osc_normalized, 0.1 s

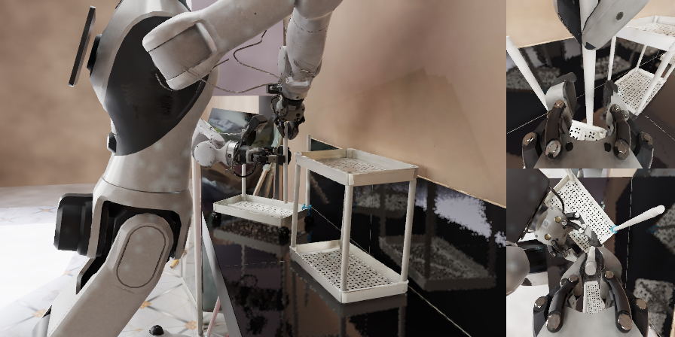R 355 50 302, 8 56 -82, 99 -14 0, 10. L 354 49 234, 74 -68 0, -68 -74 0, 38. Camera -169 -1154 448, 33 93 -19, 94 -33 0

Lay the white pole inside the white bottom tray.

[0.000, 0.000, 0.000, 0.000, 0.000, 0.000, 1.00, 0.000, 0.000, 0.000, 0.000, 0.000, 0.000, 0.44]
